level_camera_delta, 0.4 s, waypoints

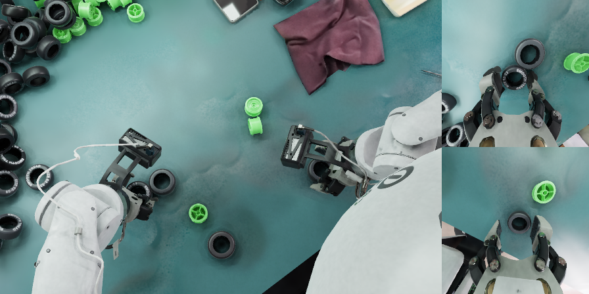R 188 936 223, -35 94 8, 32 4 95, 65. L -155 945 180, 19 93 33, 85 1 -52, 50. Camera 961, 0 96 28, 100 0 0

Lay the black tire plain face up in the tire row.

R477442502452504519501 L515451499525497489489
